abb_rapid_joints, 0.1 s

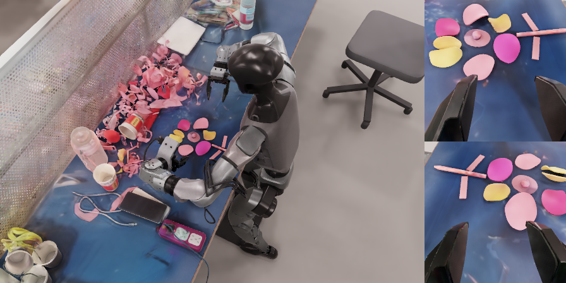R joints -61 -70 72 18 51 -28 74, 229 -118 98, -21 81 -55, 97 24 -2, 50. L joints -39 76 -38 15 -45 -15 -84, 225 160 102, -12 -83 -54, -99 14 1, 49. Camera -163 660 1158, 25 -48 -84, -89 -46 -1
T_ROB_R: MoveAbsJ [-61.5,-70.1,72.0,17.7,51.3,-27.6,73.7], vmax, fine, tool0;
T_ROB_R: g_MoveTo 49.6;
T_ROB_L: MoveAbsJ [-38.6,76.4,-37.8,14.5,-44.8,-14.7,-83.7], vmax, fine, tool0;
T_ROB_L: g_MoveTo 49.2;

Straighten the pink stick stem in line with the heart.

T_ROB_R: MoveAbsJ [-61.0,-70.7,71.6,18.1,52.5,-28.0,73.6], vmax, fine, tool0;
T_ROB_R: g_MoveTo 50.1;
T_ROB_L: g_MoveTo 50.1;
